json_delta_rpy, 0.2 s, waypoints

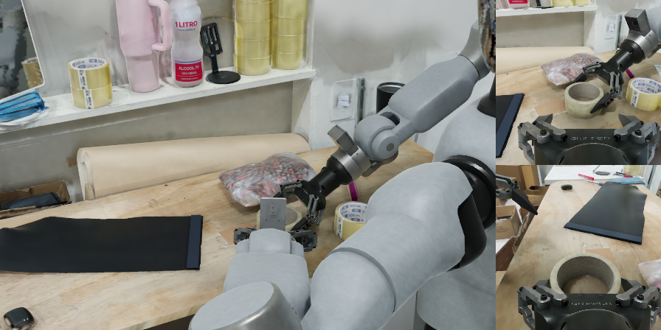R 435 8 22, 33 78 -53, 92 -39 0, 101. L 354 96 87, 56 -71 -42, -79 -62 0, 101. Camera -268 845 739, 60 -65 -46, -73 -68 0

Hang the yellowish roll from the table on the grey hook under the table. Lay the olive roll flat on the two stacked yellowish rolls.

{"right": {"position": {"x": -6.3, "y": -19.2, "z": 13.3}, "rotation": {"roll": -0.1, "pitch": -0.1, "yaw": -0.1}}, "left": {"position": {"x": -0.1, "y": 0.1, "z": -0.3}, "rotation": {"roll": -0.1, "pitch": -0.1, "yaw": -0.1}}}
